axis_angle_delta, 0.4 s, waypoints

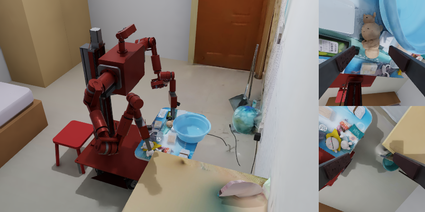R 323 -405 235, 23 5 -97, 60 -79 10, 94. L 317 87 79, 10 -24 -96, 39 -88 26, 73. Camera 784 -1473 1279, -28 78 -56, 94 34 0

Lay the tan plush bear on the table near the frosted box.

left position: 0.6 -1.3 -4.6; rotation: -0.02 -0.33 0.94 0.6; gripper: 7.1
